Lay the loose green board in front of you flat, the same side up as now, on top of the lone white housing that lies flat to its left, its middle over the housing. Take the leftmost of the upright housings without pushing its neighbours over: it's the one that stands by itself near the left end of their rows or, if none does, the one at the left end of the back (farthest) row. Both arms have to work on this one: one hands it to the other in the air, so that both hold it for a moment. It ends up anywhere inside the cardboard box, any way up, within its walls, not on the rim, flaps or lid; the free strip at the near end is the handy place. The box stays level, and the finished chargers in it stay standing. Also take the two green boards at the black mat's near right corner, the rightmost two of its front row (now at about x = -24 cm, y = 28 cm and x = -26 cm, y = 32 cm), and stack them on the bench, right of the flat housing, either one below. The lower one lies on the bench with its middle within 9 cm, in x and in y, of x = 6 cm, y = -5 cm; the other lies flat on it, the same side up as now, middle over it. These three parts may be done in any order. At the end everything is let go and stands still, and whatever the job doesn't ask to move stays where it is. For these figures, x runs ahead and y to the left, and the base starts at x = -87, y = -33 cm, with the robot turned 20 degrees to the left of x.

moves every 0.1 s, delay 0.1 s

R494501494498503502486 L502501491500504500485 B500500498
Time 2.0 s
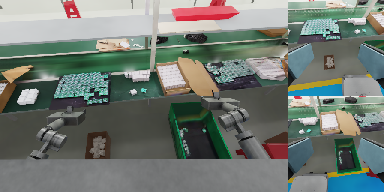C554 R598670369500567574600499501082e603633253 L400684353500567574600499501082e393635234 E500554

R489503490497506504486 L505501483500509501485
R475506478493513511494e483502496 L508503464498518502494
R463509467489518515500e472502494 L511505448498526502500
R456510463488520517500 L510507439498530504500
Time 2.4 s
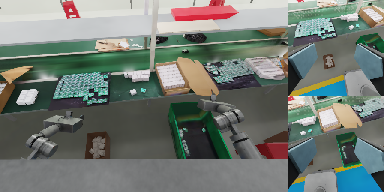C554 R588673360503576565597513481070e594633251 L403684339517568571597500476069e376629227 E500554

R452511459486523519500 L511508433497532504500
R449511458486523519500 L511508432497532504500
R450510459487523519500e471496492 L511508432497532504500
R449510458486523519500e479496491 L511509432496532504500
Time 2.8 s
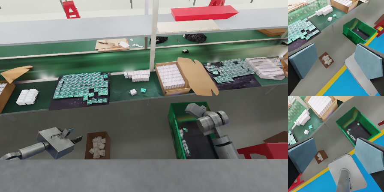C554 R569677343500587549580529448069e577632247 L408687315542571556578504438069e351614222 E500554

R453511458486522518500 L511508432497532504500
R452511459487522519500 L511507432497533504500
R451512457486523520500e499500488 L512507431497533503500
R454511459486523518500e504502487 L510506436497530503500
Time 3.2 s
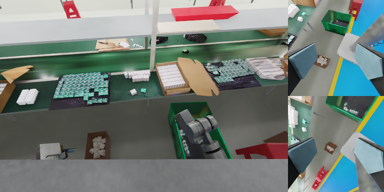C554 R545683321484595528540532414069e569630241 L415690282560576523533503406069e334595234 E500554

R455511459486523518500 L511505440497528503500
R454512458486523518500 L508503460498520501500
R453512457485523518500e503500475 L506502474498512500500
R457511460487521517500e505500474 L504500488500506500500
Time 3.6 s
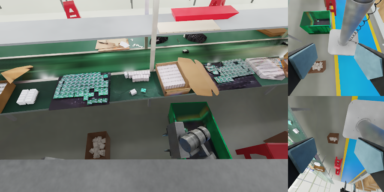C554 R527687305467593516503519402069e569630233 L418692264562579503504500400069e331590245 E500554

R462511463488520516500 L502499498
R474508474491513511500 L502499498
R483505483495508506500e507501490 L502499498
R494503493498504502500e509502497 L502500499
